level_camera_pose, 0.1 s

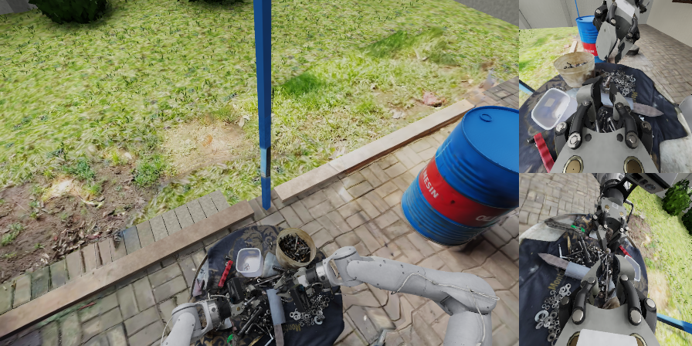R 58 919 229, -88 44 -18, -38 -43 82, 17. L 6 950 221, 92 14 38, 38 0 -93, 10. Camera 1115, 0 79 61, 100 0 0
R515730307412544482462457582017 L501738305592514538538500407010

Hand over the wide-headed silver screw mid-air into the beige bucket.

R513730307413545480459455580012 L501738305591514538538500408005
